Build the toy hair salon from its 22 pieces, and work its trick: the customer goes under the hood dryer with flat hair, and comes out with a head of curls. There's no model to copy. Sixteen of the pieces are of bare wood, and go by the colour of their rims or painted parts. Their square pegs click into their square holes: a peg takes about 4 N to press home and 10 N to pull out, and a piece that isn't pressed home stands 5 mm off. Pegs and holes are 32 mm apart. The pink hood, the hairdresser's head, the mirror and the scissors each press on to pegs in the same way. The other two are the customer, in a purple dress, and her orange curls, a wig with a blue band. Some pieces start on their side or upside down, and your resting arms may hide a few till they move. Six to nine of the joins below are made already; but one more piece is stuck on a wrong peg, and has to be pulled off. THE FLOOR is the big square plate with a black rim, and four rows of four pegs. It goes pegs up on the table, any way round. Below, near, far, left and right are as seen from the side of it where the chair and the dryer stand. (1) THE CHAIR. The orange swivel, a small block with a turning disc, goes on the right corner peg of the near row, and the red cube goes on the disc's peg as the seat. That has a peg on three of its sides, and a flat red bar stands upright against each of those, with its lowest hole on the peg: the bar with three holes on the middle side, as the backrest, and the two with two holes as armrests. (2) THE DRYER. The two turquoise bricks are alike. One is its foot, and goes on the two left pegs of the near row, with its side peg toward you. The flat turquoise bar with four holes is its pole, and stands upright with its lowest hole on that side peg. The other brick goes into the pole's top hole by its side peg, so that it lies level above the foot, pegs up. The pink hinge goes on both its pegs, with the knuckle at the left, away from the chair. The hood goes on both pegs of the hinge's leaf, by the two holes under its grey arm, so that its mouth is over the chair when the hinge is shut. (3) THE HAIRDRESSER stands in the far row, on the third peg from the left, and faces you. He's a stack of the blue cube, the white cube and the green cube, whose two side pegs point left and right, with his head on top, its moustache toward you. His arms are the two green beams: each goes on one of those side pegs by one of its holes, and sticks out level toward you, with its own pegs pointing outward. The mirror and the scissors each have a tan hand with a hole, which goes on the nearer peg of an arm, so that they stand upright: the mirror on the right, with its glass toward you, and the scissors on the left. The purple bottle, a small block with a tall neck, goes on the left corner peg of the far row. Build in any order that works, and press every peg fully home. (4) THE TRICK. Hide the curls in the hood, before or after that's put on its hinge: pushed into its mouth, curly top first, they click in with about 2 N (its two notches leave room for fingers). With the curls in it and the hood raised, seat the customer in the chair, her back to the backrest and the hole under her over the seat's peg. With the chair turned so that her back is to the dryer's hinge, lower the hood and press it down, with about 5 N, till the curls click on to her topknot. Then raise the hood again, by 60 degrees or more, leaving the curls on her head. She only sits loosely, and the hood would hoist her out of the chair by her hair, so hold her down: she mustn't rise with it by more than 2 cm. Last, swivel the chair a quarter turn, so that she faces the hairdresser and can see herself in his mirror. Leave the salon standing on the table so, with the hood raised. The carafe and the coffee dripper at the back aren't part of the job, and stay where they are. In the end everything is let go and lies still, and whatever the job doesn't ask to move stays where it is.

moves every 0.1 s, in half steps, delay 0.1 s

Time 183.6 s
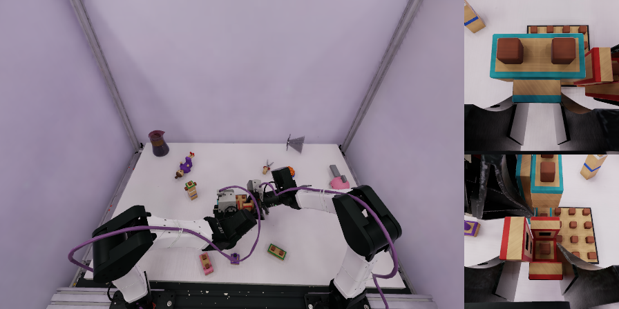C545 R511685355407538495494497600047 L495688352495549587600500506031

R500506500
R500506500
R500506500
R500506500
R500506500
R500506500
R500506500
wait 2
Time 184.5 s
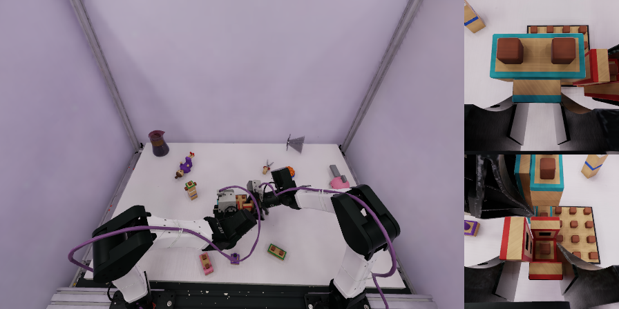C545 R511686355408538495494498600047 L495688352495549587600500506031

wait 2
R500506500498502499490
R498512499
R498516499
R499518497
R504528493495504497490
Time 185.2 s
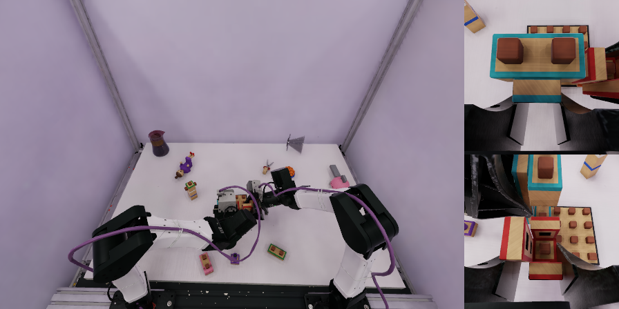C545 R511686355407537495494497600047 L495688352495549587600500506031

R508536491491504495490
R513554485487506490490
R520568477481508485490
R529580470475512479490
